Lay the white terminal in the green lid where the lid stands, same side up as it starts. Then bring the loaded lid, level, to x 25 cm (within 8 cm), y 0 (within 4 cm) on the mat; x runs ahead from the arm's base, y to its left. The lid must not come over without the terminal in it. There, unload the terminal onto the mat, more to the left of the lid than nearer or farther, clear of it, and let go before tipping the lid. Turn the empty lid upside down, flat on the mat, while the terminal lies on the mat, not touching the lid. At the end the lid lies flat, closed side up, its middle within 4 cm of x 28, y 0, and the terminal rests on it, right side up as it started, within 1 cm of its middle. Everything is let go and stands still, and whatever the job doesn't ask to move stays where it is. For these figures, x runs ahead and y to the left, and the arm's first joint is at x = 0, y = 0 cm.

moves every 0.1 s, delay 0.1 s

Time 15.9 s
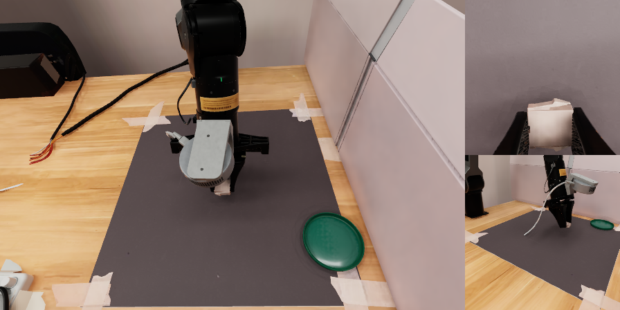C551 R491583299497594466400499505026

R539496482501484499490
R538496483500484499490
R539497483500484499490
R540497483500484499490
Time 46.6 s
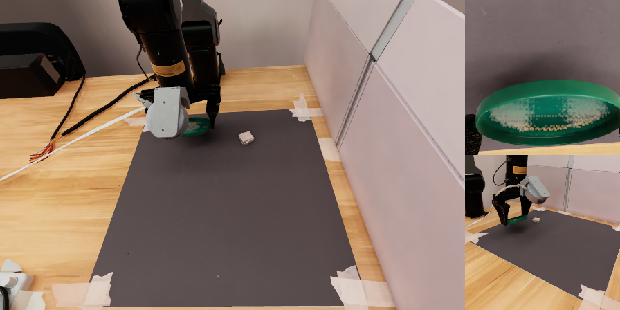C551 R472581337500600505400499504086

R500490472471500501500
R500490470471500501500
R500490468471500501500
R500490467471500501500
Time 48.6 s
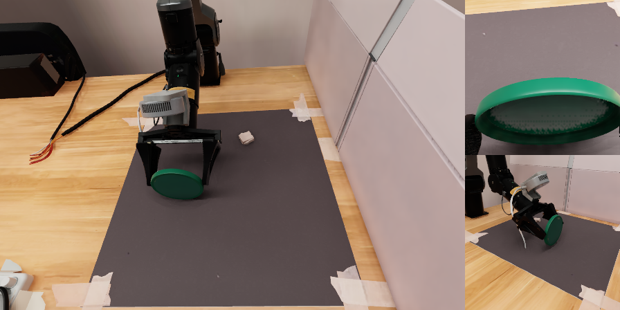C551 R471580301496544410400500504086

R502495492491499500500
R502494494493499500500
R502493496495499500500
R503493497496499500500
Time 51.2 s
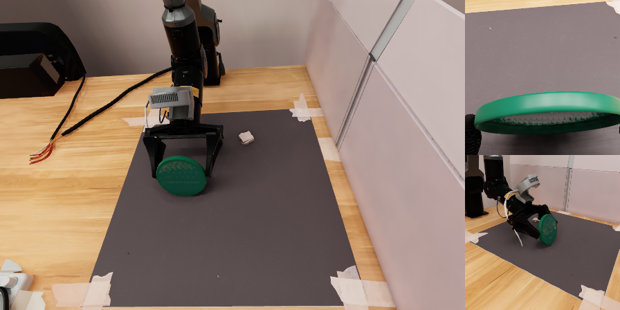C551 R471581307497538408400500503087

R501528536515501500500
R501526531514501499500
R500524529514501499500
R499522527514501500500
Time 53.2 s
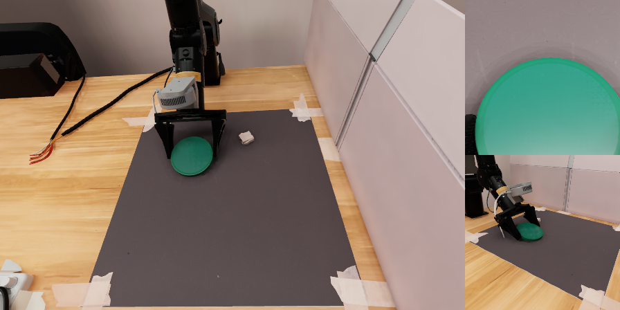C551 R472589323498567425400501503087

R499504504
R500502502
hold
hold
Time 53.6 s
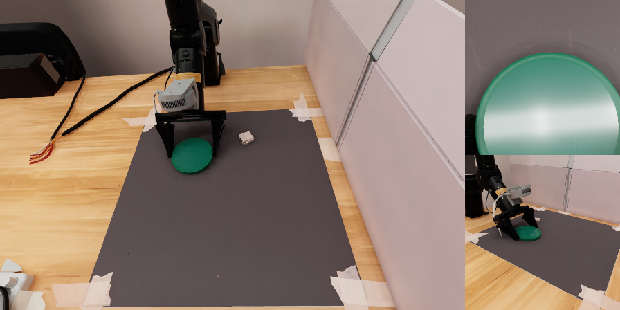C551 R472591325498569427400501504087

hold
hold
R500499499499500500514
R500499499499500500514
R500499499500500500508
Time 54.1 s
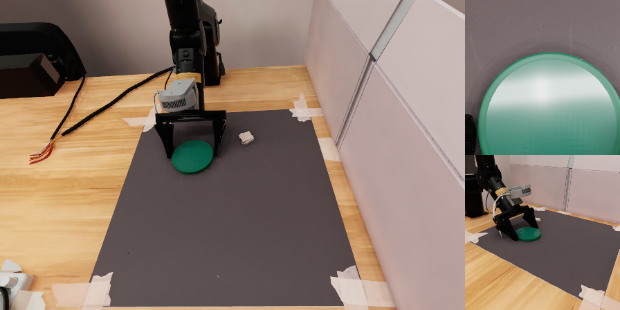C551 R472591325498568427400500503095

hold
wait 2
R500494500503500500500
R500489501507500500500
R503482502513499500500
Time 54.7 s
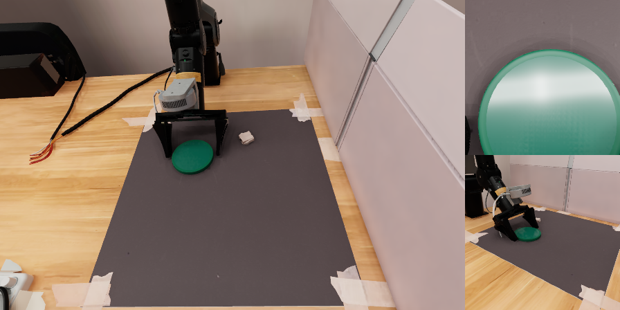C551 R472591326498571429400500503099

R506477501516498500500
R518480503516493500500
R530486506516488500500
R537491508515485501460
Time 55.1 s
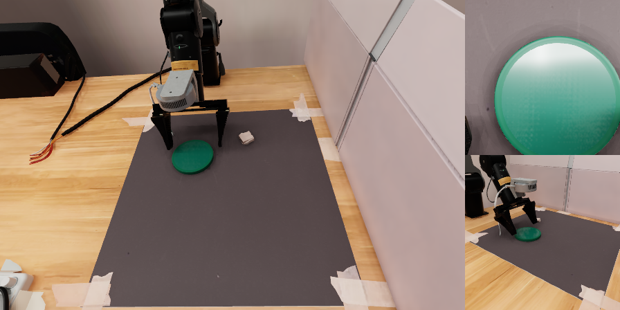C551 R475587329501584445400500499099

R539493507513483502460
R538493506512483503469
R536494504510484503489
R528495502507488502500
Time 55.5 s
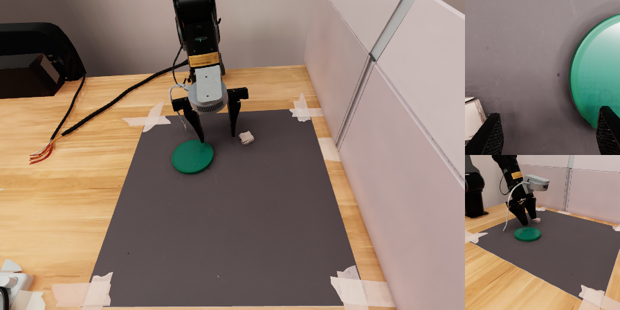C551 R487586333507592462402500481056

R523496501505490502500
R520496499504491501500
R519496498504491501500
R517496497503492501500
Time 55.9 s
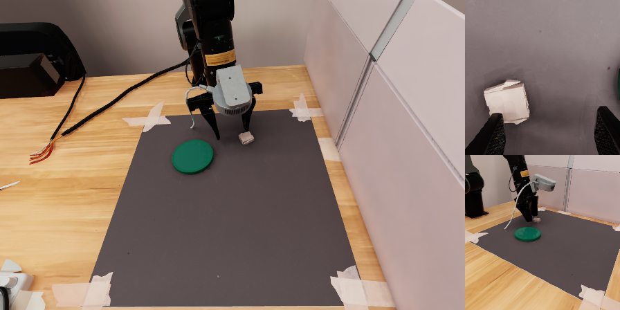C551 R494586335508596472404499471055

R516496497502494501500
R512496496500496500500
R511496496500497499500
R511496496500496499500
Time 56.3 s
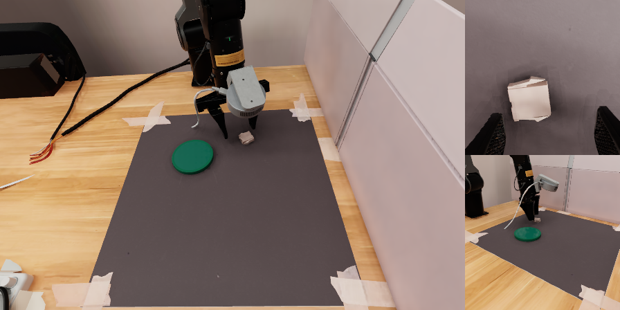C551 R497586336508597478406499465055

R513495496500496500500
R514495496500495500500
R511496495500497499500
R508496494
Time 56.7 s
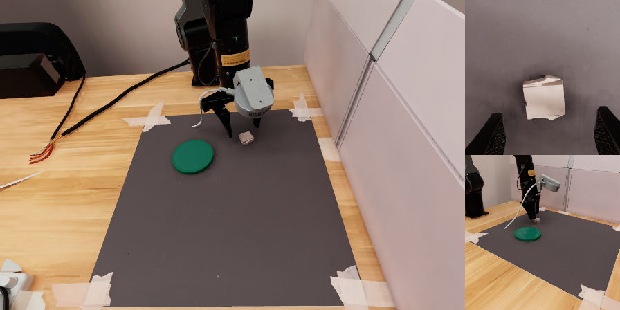C551 R499586337507598481408499461055

R506496494
R506496494497499499500
R506495494497499498500
R506495494497499498500
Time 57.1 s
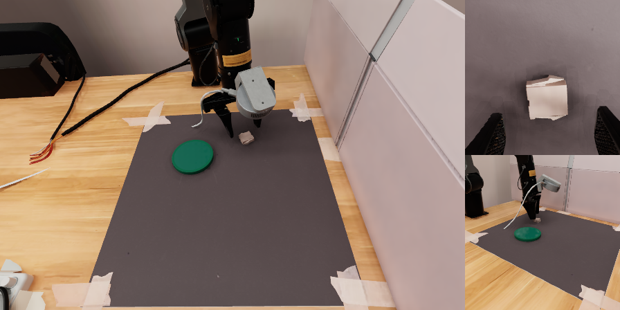C551 R500586337507598482408499460055

R505496494497500498500
R503497495
R503498496
R502498497
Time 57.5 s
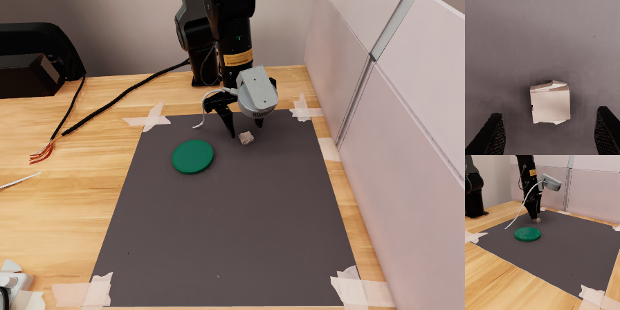C551 R500586336508598481408499460055

R501498498
hold
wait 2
R499506500500499500500
R498514499500497500500
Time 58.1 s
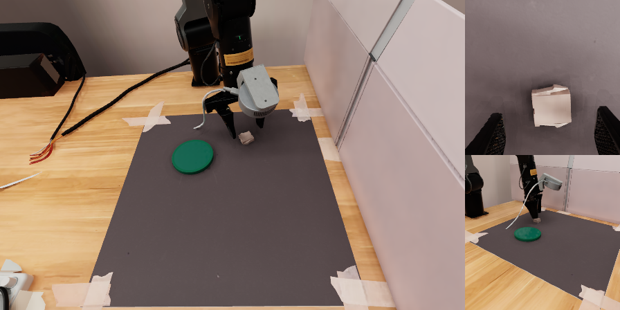C551 R501585336509597479408500460055

R498519500
R496523503
R496517505
R496511504
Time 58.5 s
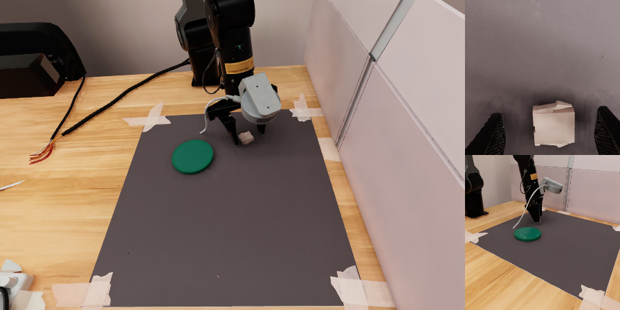C551 R502589334510597478410500457055

R496507504
R496506505
R496506505503501502500
R496506505503500502500
R497505504502500501460
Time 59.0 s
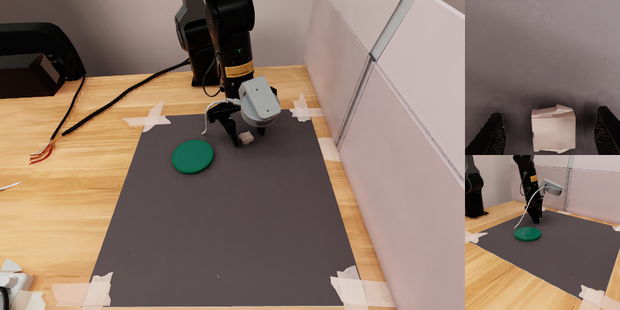C551 R501590334510597478410500457055

R497503504502500501460
R498502503501500501472
R499501501501500500488
R499501501501500500488
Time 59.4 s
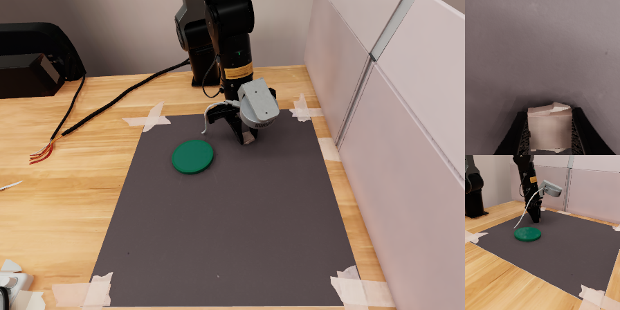C551 R501591335510597479409500458025

R499501501500500500488
R497489501
R496477500
R484475494500507500490
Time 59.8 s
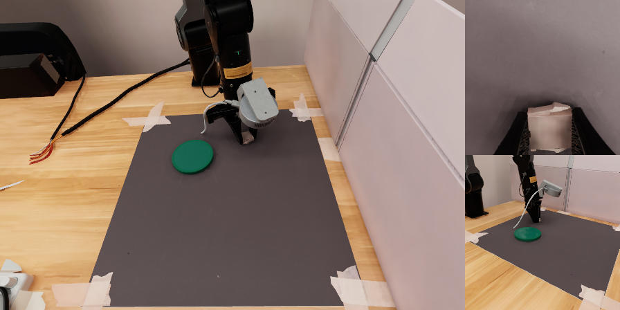C551 R500590336509598480409500458025

R475475486499512500490
R466484480498517499490
R463490479498519499490
R469493482497516499490
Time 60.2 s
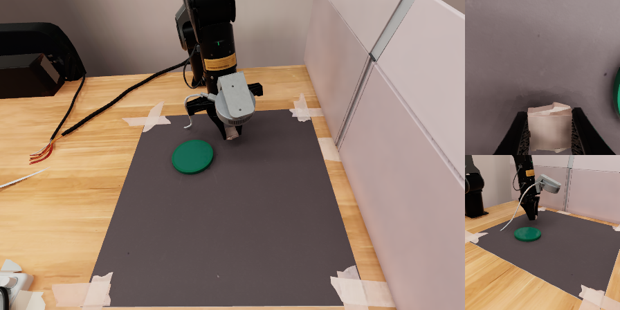C551 R491585333506598481404500471025

R474495484498514500490
R477496485498512500490
R479497485498511500490
R482496487498509500490
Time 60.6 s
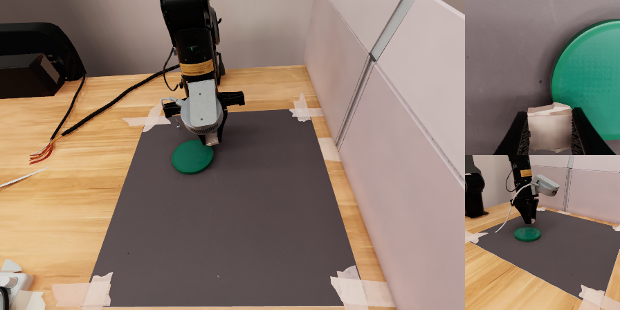C551 R482585329503598480401500487025

R485496488498507500490
R491496490498504500490
R492496491498504500490
R493496492498504500490
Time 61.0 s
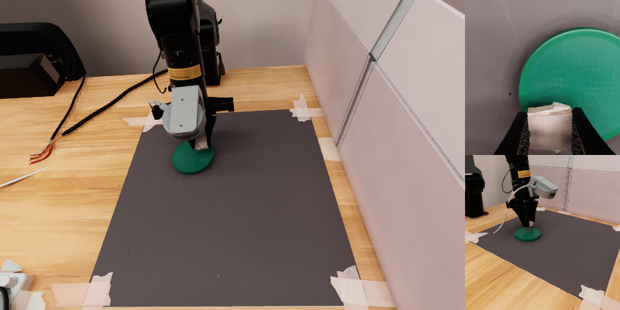C551 R477585328501598480400500495025

R492496491498504500490
R492496491498504500490
R491496491498504500490
R493496492498503501490
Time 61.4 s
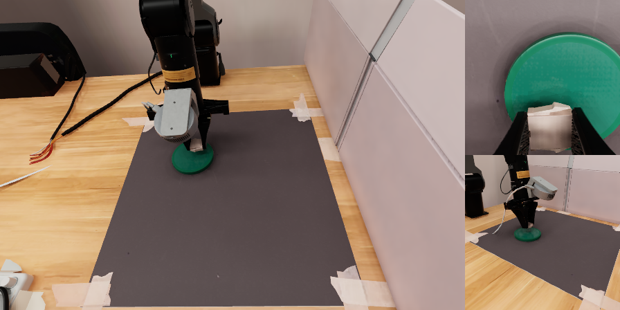C551 R475585327500598480400500499025

R496496493498502501490
R498496493
R499495494
R499495494
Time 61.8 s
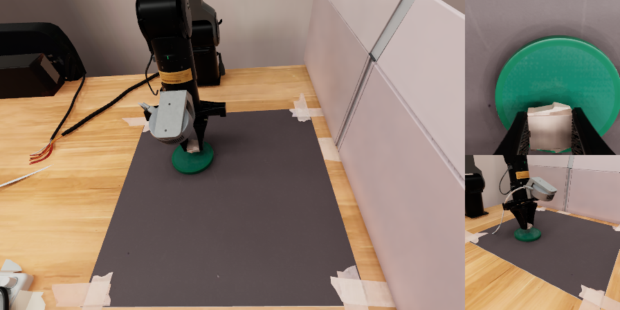C551 R474586326500598480400500501025

R499495494
R500496495
R500497497
hold
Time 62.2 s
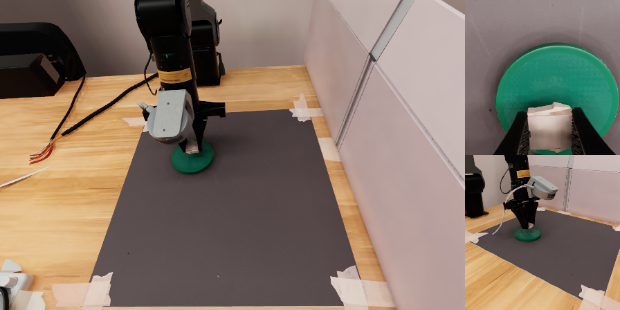C551 R473585325499598479400499501025

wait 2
R499503499
R498506498
R497508498
R497508498
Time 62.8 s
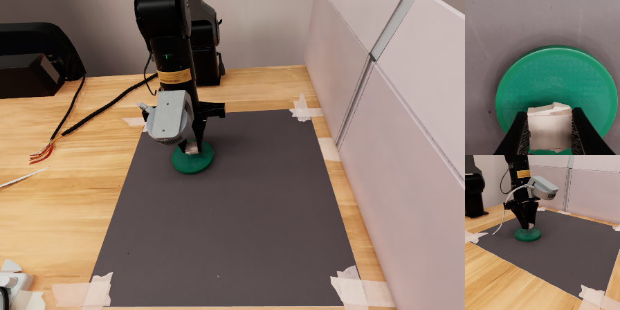C551 R473585325499598478400499502025

R498509499
R499511500
R499512501
R499510502
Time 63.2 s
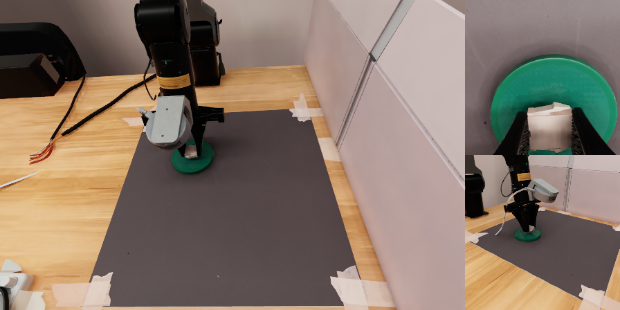C551 R473587323499597478400499502025

R499507502
R500505502
R500505502
R500504502
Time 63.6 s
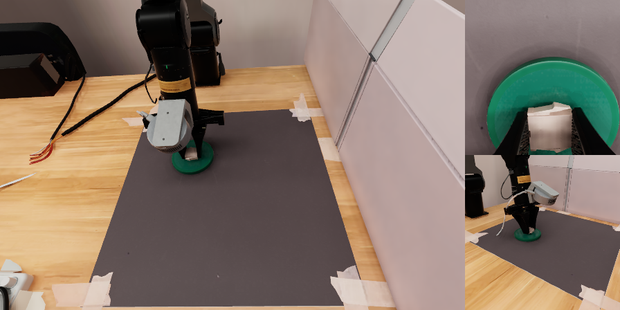C551 R473588324499597478400499502025

R500502502
hold
hold
hold
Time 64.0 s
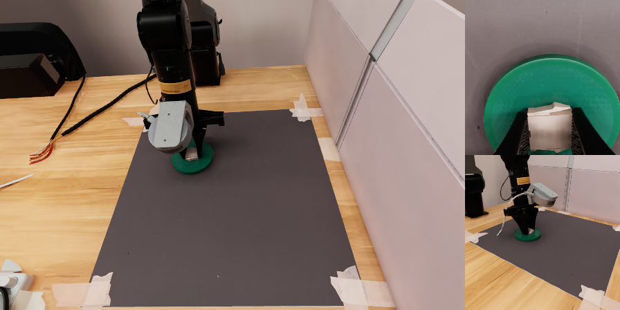C551 R472589324499598478400499501025

hold
R500500500500500499534
R500500500500500500534
R500500500500500500524
R500500500500500500505
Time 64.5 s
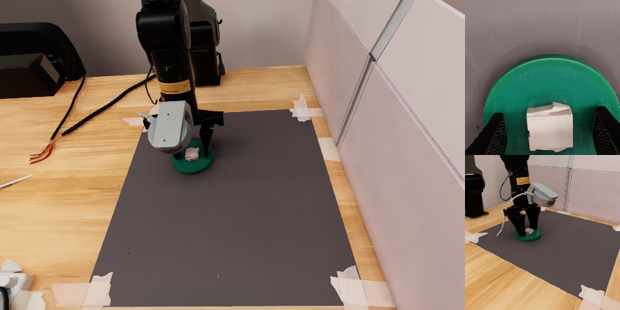C551 R472589324499598478400499501056

hold
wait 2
R500488500499500500500
R500477500498500500500
R500461510496500500500
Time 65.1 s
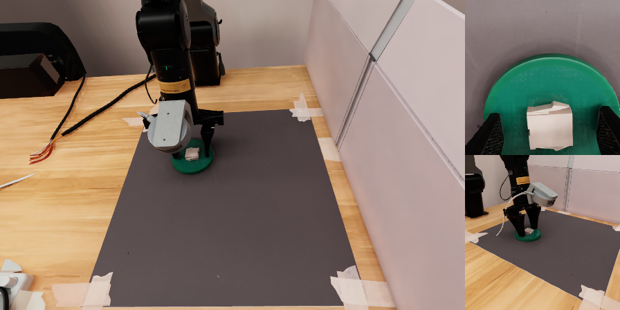C551 R472588324499598478400499501058

R500449519494500500500
R500454523495500500500
R500465525497500500500
R500482519
